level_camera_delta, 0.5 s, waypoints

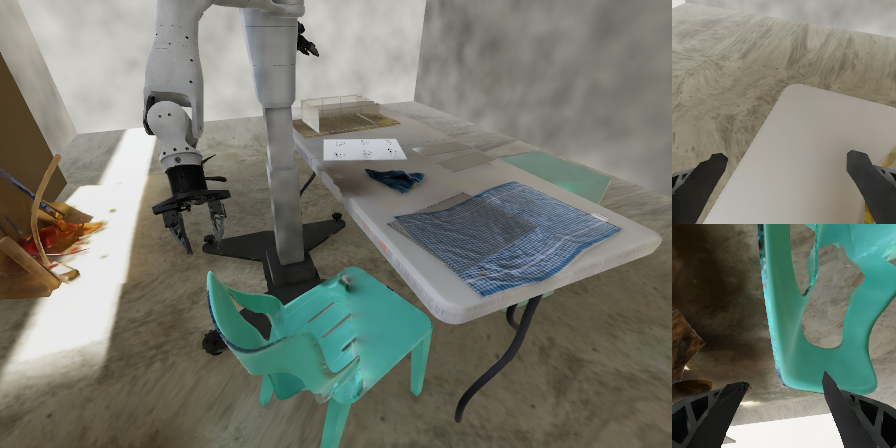R -269 395 518, 26 77 -58, 95 -11 28, 55. L -126 174 1911, 60 56 57, 70 -1 -72, 82. Camera 471, 0 55 84, 100 0 0

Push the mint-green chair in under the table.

R498503499499500500501 L500500500500500500500
